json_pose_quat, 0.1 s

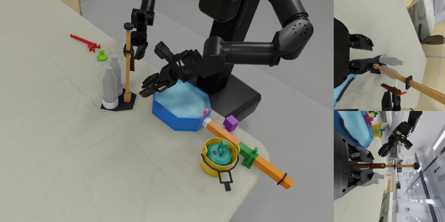R 415 -80 207, 74 66 -8, 67 -75 0, 22. L 493 105 181, 45 -54 -71, -76 -64 0, 29. Camera 989 687 865, -52 -46 -72, -75 65 13
{"right": {"position": [0.415, -0.080, 0.207], "rotation": [0.241, -0.686, -0.262, -0.634], "gripper": 0.022}, "left": {"position": [0.493, 0.105, 0.181], "rotation": [0.162, 0.838, -0.389, 0.347], "gripper": 0.029}}

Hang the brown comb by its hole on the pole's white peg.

{"right": {"position": [0.418, -0.078, 0.207], "rotation": [0.241, -0.685, -0.263, -0.636], "gripper": 0.000}, "left": {"position": [0.493, 0.105, 0.180], "rotation": [0.161, 0.838, -0.389, 0.347]}}
